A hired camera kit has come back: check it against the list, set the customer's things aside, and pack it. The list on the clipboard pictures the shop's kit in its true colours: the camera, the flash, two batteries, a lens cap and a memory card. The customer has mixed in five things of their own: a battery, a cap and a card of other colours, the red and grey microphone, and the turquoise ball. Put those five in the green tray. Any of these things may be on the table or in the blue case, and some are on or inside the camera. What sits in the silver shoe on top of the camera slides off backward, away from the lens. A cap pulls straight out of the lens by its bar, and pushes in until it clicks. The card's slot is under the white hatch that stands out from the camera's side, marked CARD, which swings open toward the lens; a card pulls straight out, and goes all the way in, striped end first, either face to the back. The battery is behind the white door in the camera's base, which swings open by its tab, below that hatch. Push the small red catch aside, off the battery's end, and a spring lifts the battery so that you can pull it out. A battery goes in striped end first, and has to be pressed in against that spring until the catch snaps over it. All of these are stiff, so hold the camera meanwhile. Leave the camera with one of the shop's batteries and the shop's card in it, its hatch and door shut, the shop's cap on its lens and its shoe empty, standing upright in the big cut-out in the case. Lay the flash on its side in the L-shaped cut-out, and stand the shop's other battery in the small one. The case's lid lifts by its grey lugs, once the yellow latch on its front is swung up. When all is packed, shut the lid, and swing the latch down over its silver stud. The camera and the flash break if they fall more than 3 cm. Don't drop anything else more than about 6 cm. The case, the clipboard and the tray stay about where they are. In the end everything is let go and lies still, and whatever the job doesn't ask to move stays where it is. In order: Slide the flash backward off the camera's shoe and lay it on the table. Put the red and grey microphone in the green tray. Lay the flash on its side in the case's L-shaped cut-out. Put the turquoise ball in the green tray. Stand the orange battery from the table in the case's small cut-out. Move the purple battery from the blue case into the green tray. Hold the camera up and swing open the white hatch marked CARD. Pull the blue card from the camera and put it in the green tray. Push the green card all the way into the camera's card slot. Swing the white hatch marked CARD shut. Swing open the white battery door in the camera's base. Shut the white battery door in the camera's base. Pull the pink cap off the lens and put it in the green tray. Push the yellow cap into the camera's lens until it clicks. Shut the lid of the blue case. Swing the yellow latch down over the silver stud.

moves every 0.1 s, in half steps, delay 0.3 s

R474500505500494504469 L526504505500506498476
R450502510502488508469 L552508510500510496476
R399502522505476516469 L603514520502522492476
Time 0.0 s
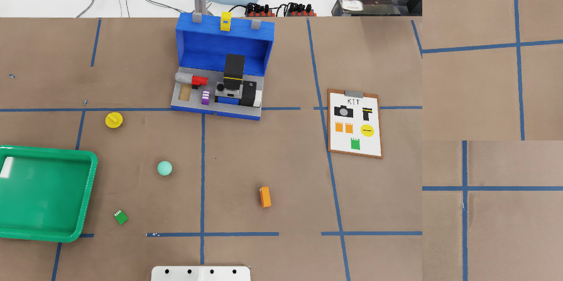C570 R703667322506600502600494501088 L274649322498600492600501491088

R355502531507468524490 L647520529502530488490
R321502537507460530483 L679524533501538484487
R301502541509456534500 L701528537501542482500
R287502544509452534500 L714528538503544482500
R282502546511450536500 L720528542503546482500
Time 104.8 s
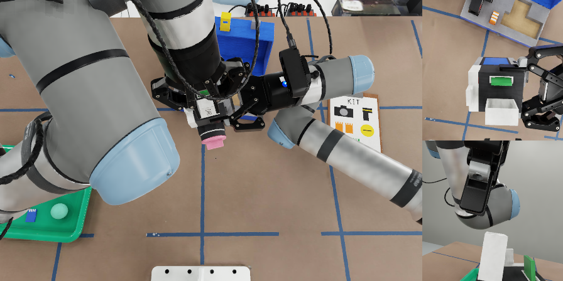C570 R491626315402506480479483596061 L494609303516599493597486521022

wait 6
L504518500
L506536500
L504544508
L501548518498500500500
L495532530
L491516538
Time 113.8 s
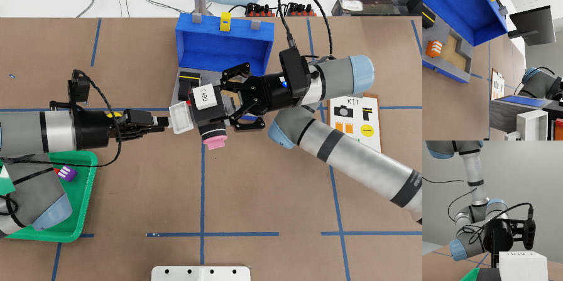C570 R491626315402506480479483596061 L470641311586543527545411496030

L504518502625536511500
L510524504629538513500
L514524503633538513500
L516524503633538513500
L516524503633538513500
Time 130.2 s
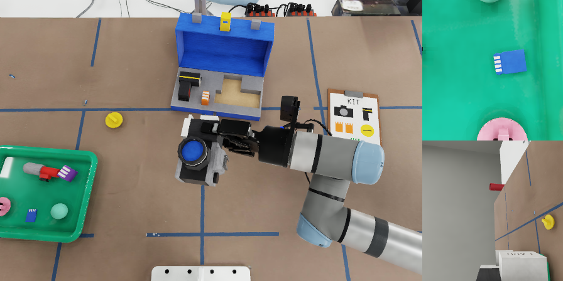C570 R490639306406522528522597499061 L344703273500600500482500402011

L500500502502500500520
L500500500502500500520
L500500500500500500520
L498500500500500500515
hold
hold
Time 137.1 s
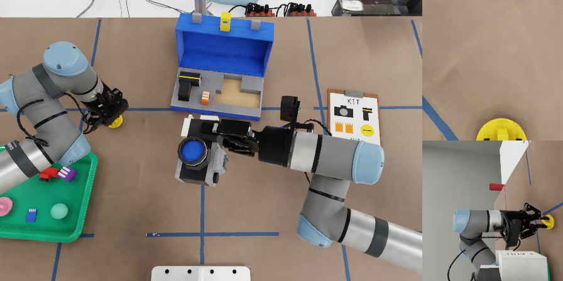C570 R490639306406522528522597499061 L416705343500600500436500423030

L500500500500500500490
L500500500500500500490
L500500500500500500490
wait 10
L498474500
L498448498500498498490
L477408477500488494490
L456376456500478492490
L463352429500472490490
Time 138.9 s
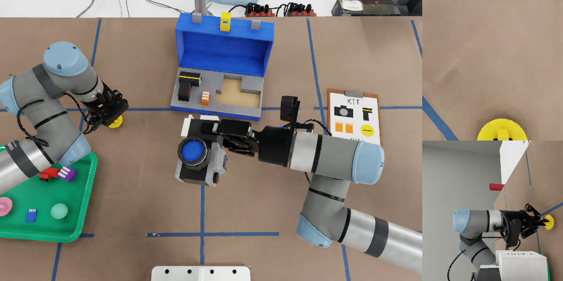C570 R490639306406522528522597499061 L416704343500600500436500423011

L479336411498468488490
L512330401498470488490
L540328396498472490490
L566332395498474492490
L582334395498476492490
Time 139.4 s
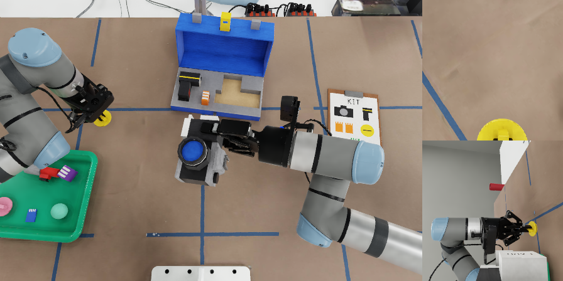C570 R490639306406522528522597499061 L413686336504600500444502417011

L596340396498478492490
L610342398498480492490
L620348403498480492490
L629352405498482492490
L637356409498482494490
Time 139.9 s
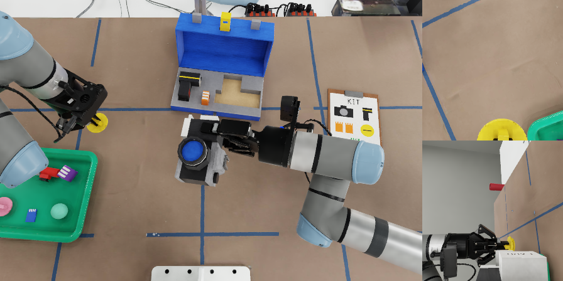C570 R490639306406522528522597499061 L423661321509600499456503410011

L641360411498482494490
L649366414496480494490
L655372418496480492490
L665380426496478492490
L671388430496478492490
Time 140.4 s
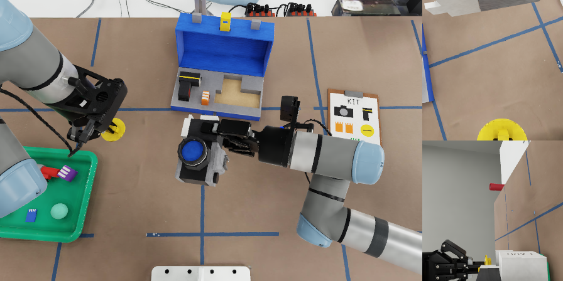C570 R490639306406522528522597499061 L443639307513599499465504406011

L676400437496476492490
L678412441496476492490
L640454457496482492490
L605492468498486494490
L563510482498492496490
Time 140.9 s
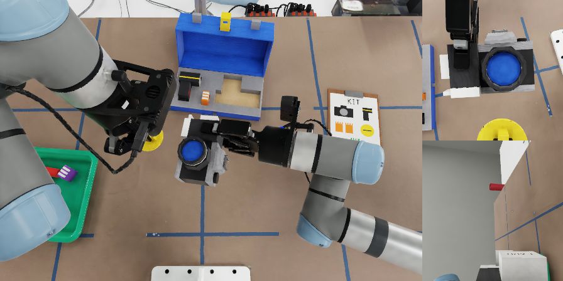C570 R490639306406522528522597499061 L468621296517599499476503403011

L536514491
L520510495
L510506498
L504504500
L502502500
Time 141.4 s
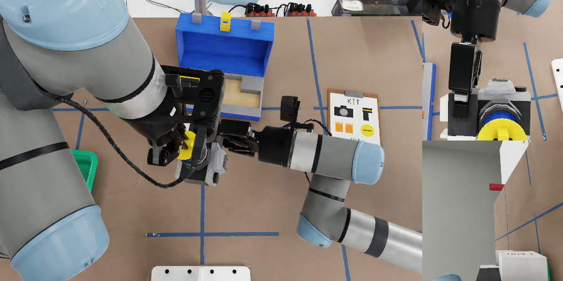C570 R490639306406522528522597499061 L483618291520598499483502402011

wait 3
L504510500500500502490
L506522500500500504490
L506526500
L508528500
L506528500
L504528500
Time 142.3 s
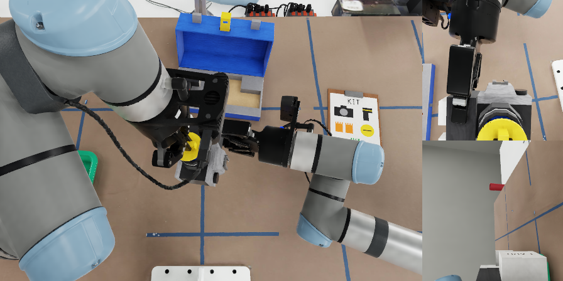C570 R490639306406522528522597499061 L485620291519598499483502401011

L502522500
L500516500
L500510500
L498508500
L498506500
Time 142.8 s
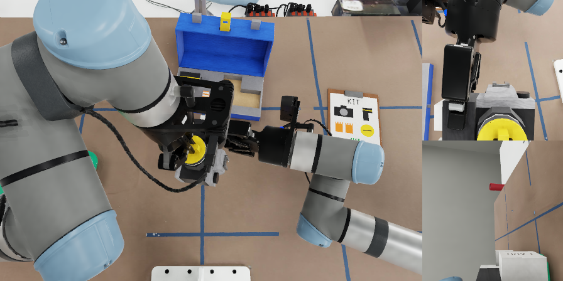C570 R490639306406522528522597499061 L486623291519598499483502401011

L498506498
L498504498
L498504498
R498496498 L498504498
R498496500 L498504498
R498496500 L498504500
R498496500 L498504500
R498496498 L498504500
R498496498 L498504498
R498496498 L498502500500500502520
R498496498 L498502500500500502520
R498496498 L498502500500500502520
R498496500 L498502500500500502520
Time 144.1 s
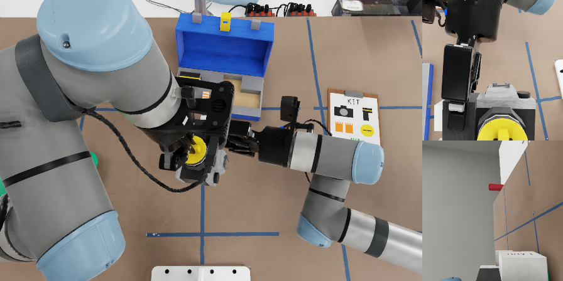C570 R490639306406522528523597499061 L486624291519598499483502401011

L494478500500500500514
L490454498
R511512518484504491490 L446452508498494502500
R521526537467510481490 L403456516498488506500
R541548567443518466490 L359480525498480510500
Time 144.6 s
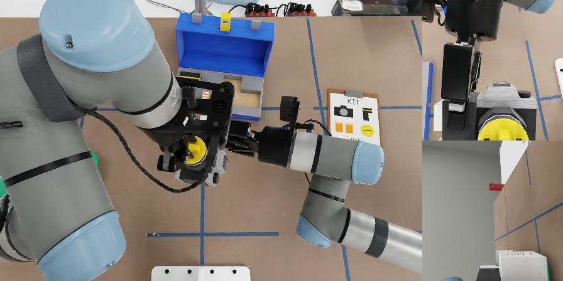C570 R490639306406522528522597500061 L486624291518598499483502401031

R557566590424526453490 L325504531497474514500
R568578606410536445490 L305522535497470516500
R576584615404546440490 L295530538497468516500
R578584619404554438490 L289536538499468516500
R583584621408562435490 L287538538499468516500
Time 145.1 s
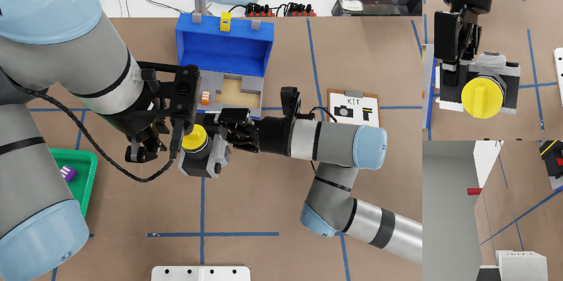C570 R493643312411538527533592479061 L471619294514599499490501401031

R583584623413570433490 L289538536499468516500
R585586623417574429490 L293536536499468516500
R585586623425580427490 L325530529501472514500
R585584621431584427490 L357524523500478512500
R587582621441588424490 L403516516500484508500
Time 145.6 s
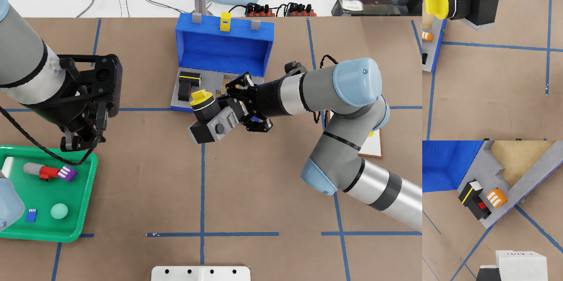C570 R504656330437575520545556430061 L440625300506600500506499400031

R587580621447592422490 L440508510500490504500
R584582617455590422490 L468504505
R582586613461588421490 L484500503
R563584584474568439490 L492500500
R546582556482546457490 L494498500
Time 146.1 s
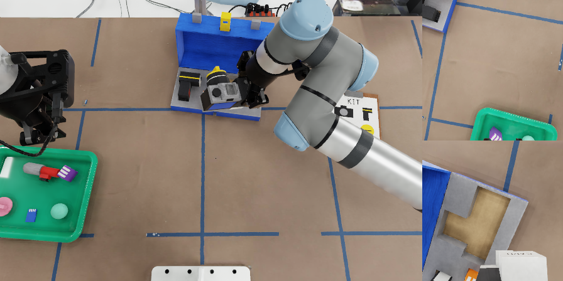C570 R516670349478597508521513403061 L421628303500600500517500401031

R529560531491528474490 L496498500
R517542515495514486490
R508526504496506492490
R504514502
R504508500
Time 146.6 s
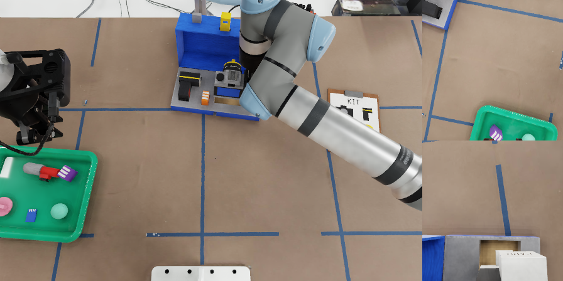C570 R524682361508600497490498401061 L419629303500600500518500402031

R504504500
R504504500
R504504498
R502502498
R502502498
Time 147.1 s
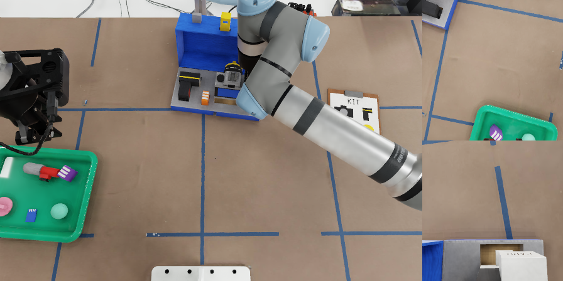C570 R524684361510599496488497401061 L419628303500600500518500402031

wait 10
R500514502502502502490
R500528502
R500536502
R504540500
R506538500
R504534500
R504530500
R504528500
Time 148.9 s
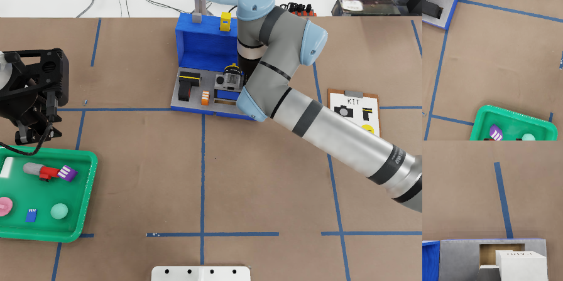C570 R524687361509599496488497401061 L419628303500600500518500402031

R504520500
R504514500
R504510500
R504506500
R504504500
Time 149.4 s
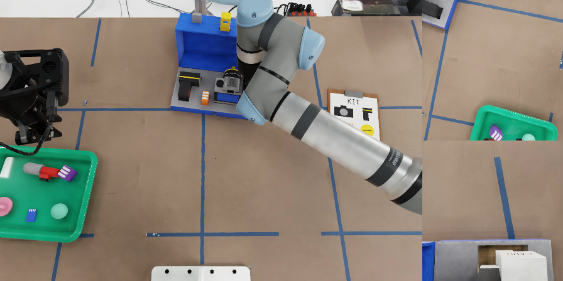C570 R524691361509599496488497401061 L419628303500600500518500402031

R504504500
R504504500
R504504500
R504504500
R504502500
R504502500
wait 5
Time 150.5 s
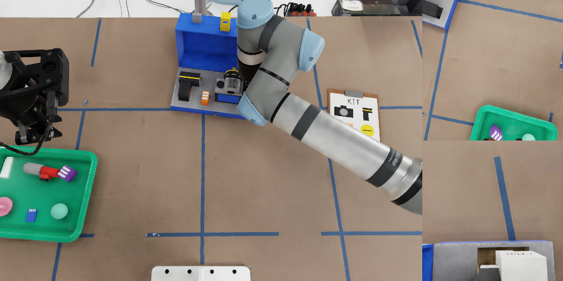C570 R525692361510599496487497401061 L419628303500600500518500402031

hold
R500508500
R500518500
R500528500
R500536500
R500530500
R500522500
R500512500
R498506500
hold
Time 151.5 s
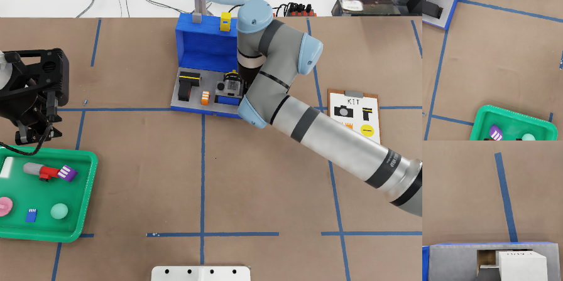C570 R525696361510599496487498401061 L419628303500600500518500402031

hold
hold
hold
R498498500502500500514
R498498500502500500512
R498498500502500500512
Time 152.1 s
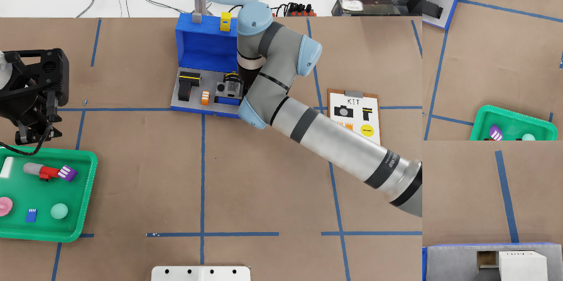C570 R525697361510599496487498401061 L419628303500600500518500402030

R500498498500500500512
R500498498500500500510
hold
hold
hold
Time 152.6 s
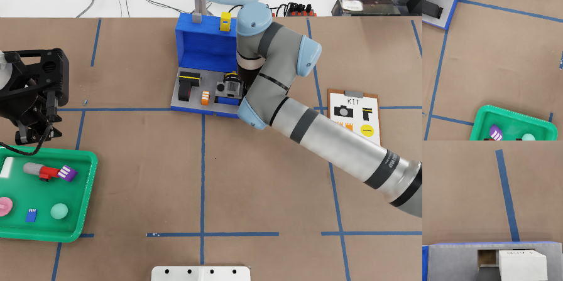C570 R525697362509600497487498401074 L419628303500600500518500402030

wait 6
R500476500
R500452500
R500412506502492500500
R505380514504486500500
R505342528508462500500
R505316540512440500500
R507318572516414497500
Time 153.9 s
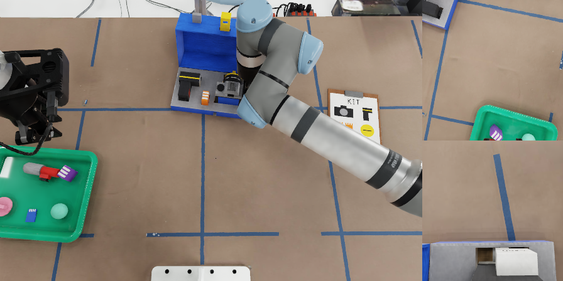C570 R524692361510599497488498401073 L419628303500600500518500402030

R506326598520394495500
R507366630524380491500
R510402656526372487500
R510432670527368483500
R511452678527366477500
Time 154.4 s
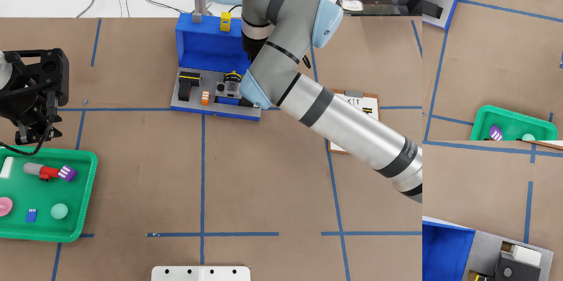C570 R525668368510599506522504402073 L419628303500600500518500402030

R510456664527368471500
R510454648529368467500
R508454618525384467500
R505456592523400469500
R504464562517432477500
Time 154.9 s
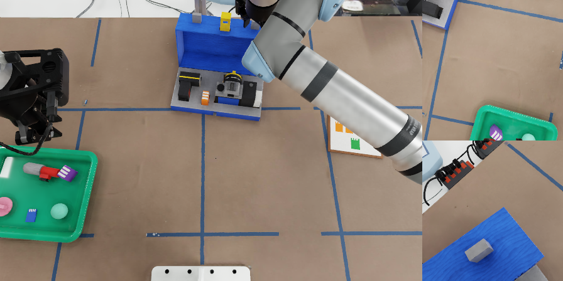C570 R527658392508596525579510440073 L419628303500600500518500402030

R501474538511458486500
R501482522508478492500
R501488514504490496500
R500492510
R500494508
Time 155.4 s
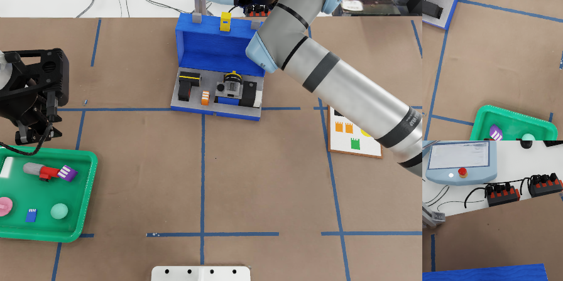C570 R527653404506592538599501483073 L419628303500600500518500402030

R500494506
R500494506
R500494506
R500494506
R500494506
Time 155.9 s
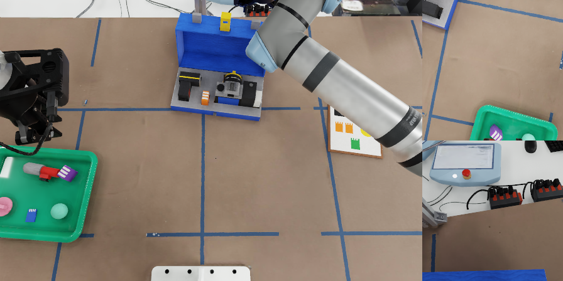C570 R527653405506592539599500486073 L419628303500600500518500402030

R502494506
R502494506
R502494504
R500496502
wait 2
R500498500500500500460
R500498500500500500460
R500498500500500500460
hold
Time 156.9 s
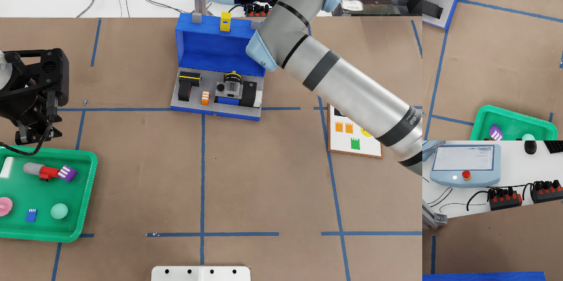C570 R528652405506592539599500486073 L419628303500600500518500402030

R500498500500500500460
R500498500500500500460
R500500500500500500467
R500500500500500502467
R500500500500500502480
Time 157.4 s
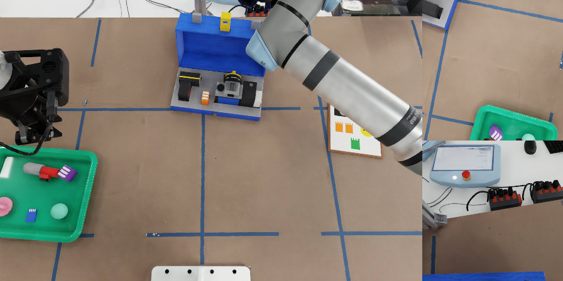C570 R528652405506592539599500486033 L419628303500600500518500402030

R500500500500500502495
hold
hold
R502504500
R502504500
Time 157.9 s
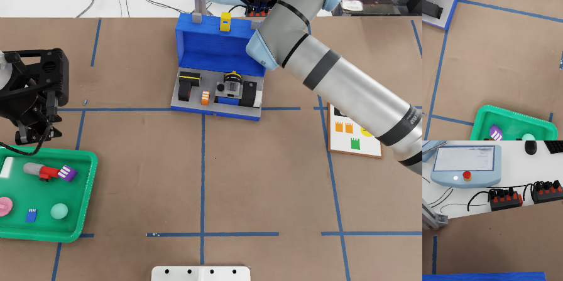C570 R527652405505592539599500486000 L419628303500600500518500402030

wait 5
R502522508
R503540516
R503558524
R499568526
R495562516
R492556506
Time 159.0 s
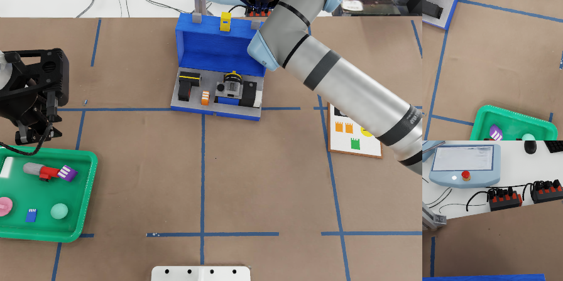C570 R528654407505592539599501486000 L419628303500600500518500402030

R487522464510498498500
R481492429518498497500
R480474391526498497500
R477466365528500497500
R476476347532500497500
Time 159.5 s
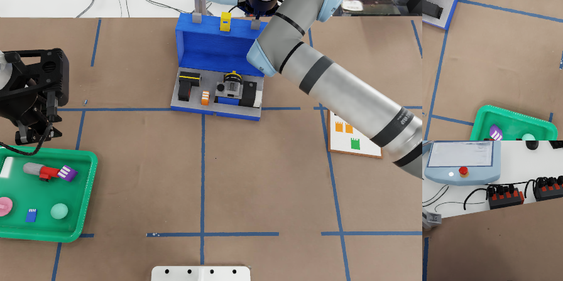C570 R528662408505591541599500486000 L419628303500600500518500402030

R476482339532500495500
R476498337534500495500
R476512337534500495500
R476528339536500495500
R476542343536500497500
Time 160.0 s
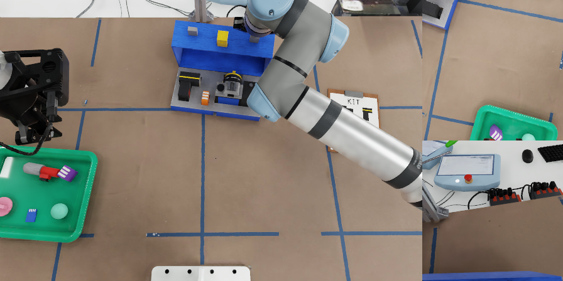C570 R525658389507584554599500486000 L419628303500600500518500402030

R476558349536500497500
R477570355536498497500
R477586365536498497500
R479600373536498497500
R482604391532500497500
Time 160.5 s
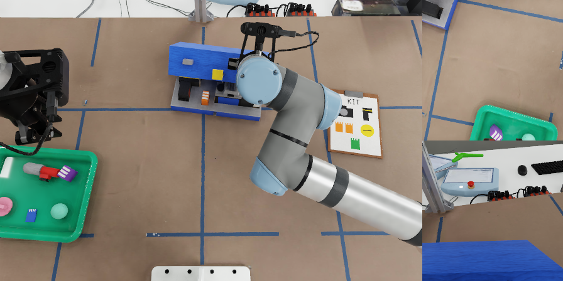C570 R522663366510572568599500486000 L419628303500600500518500402030

R485604409530500497500
R489590430524500497500
R490576446520500497500
R493554464514500497500
R495534476508500500500
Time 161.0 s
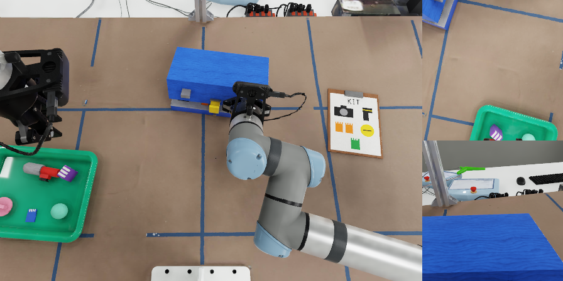C570 R520678349511559580599500486000 L419628303500600500518500402030

R497518486
R498510492
R498504494
R498502496
R498502496
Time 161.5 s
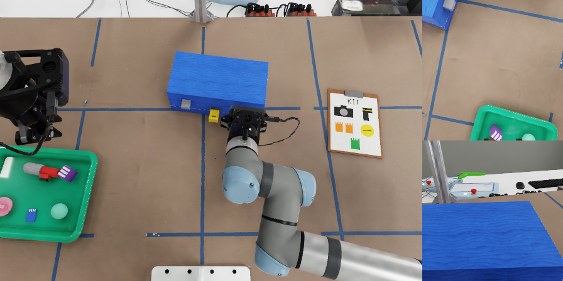C570 R519685344512553584599500486000 L419628303500600500518500402030

R498502496
R498502496
R498502496
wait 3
R495486478
R490468456496498500500
R456462454464498503500
R422458459432498509500
R393464472402498514500
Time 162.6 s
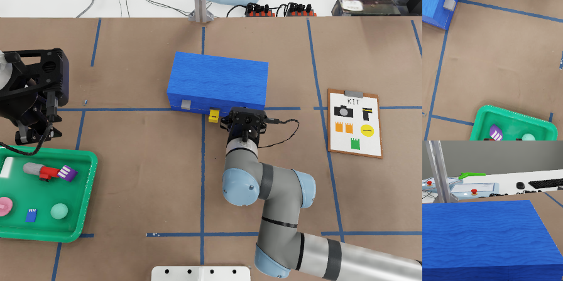C570 R518685343512553584599501486000 L419628303500600500518500402030

R371462485385500516500
R377466489389500516500
R390468492401500516500
R422472495430500513500
R450476500456500508500
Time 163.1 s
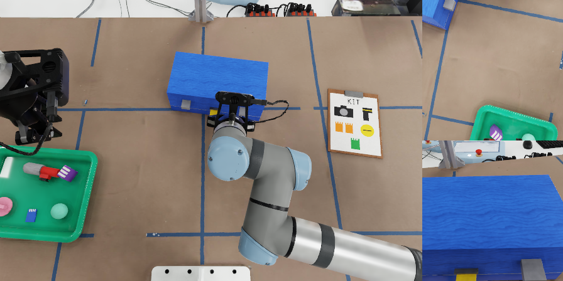C570 R507682337509580560599500486000 L419628303500600500518500402030

R472482503476500505500
R486488505488500502500
R492490506
R496492506
R498492506
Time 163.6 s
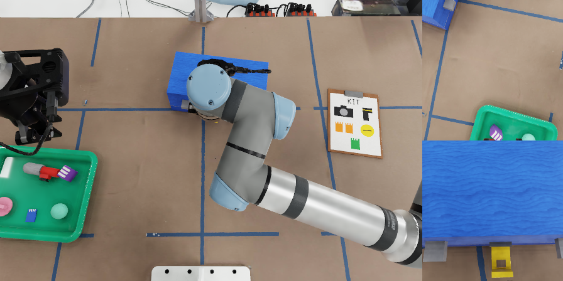C570 R496679336504596528599500486000 L419628303500600500518500402030

R500494506
R500494506
R500494506
R500494506
R500494506
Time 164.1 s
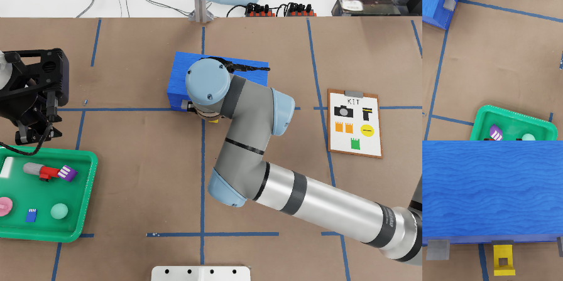C570 R496679336503596526599500486000 L419628303500600500518500402030

R500494506
R498494506
R498496504
hold
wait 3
R502524506
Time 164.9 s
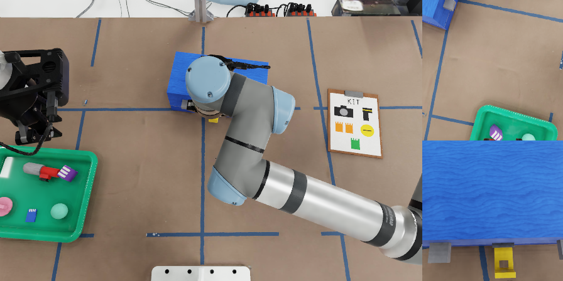C570 R495678337503596527599500486000 L419628303500600500518500402030

R502544512
R503566518
R505580522
R504578512508500500500
R504572504518500497500
R502564496534500495500
R502558490546500492500
R500554490554500492500
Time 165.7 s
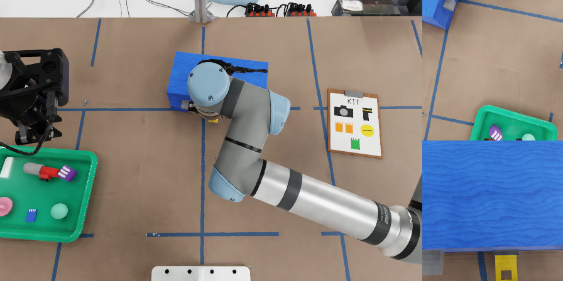C570 R496687339503596528599501486000 L419628303500600500518500402030

R500552492558500492500
R500550498560500492500
R502550504558500492500
R504548510556500492500
R505546516554500494500
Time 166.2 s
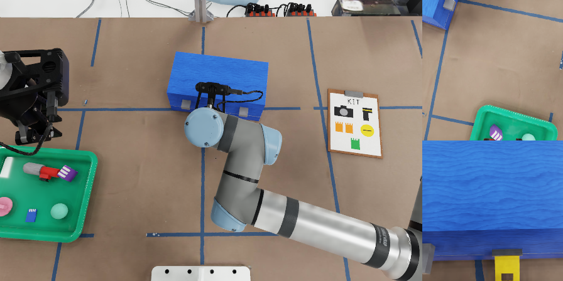C570 R496695339507587549599500487000 L419628303500600500518500402030

R505540518546500494500
R505534520540500495500
R505524514528500497500
R504516508518500497500
R500508502510500500500
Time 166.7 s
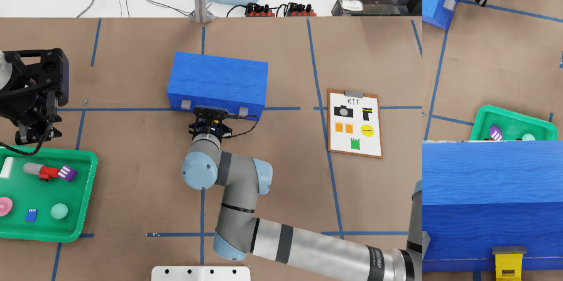C570 R496702342510569572599500486000 L419628303500600500518500402030

R500506498
R502506498
R502506498
R502506498
R502506496
